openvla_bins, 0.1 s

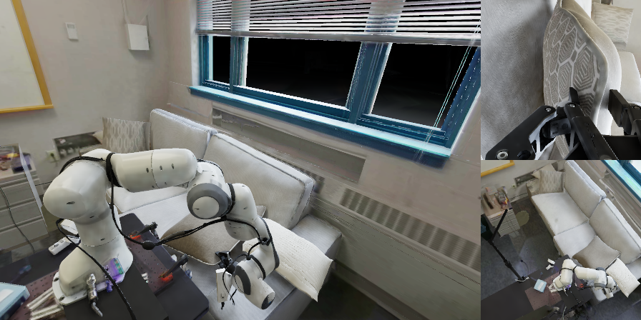R -106 461 1093, -60 -10 79, -2 -99 -15, 33. Camera 1058, 5 -90 -44

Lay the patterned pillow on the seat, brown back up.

127 128 130 129 128 128 4
